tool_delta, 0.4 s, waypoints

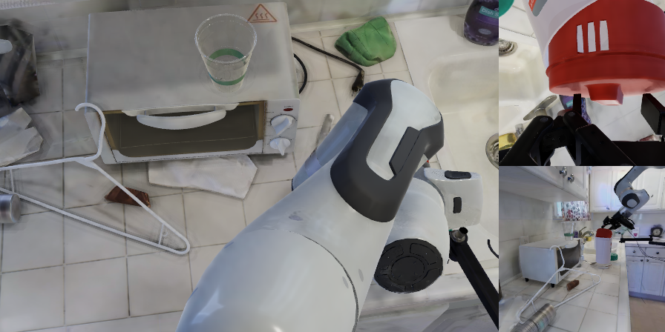R 227 813 452, 20 63 75, -76 -38 53, 62. Camera 1076, 0 89 46, 100 0 0

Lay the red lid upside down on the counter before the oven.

R499498501500500500496
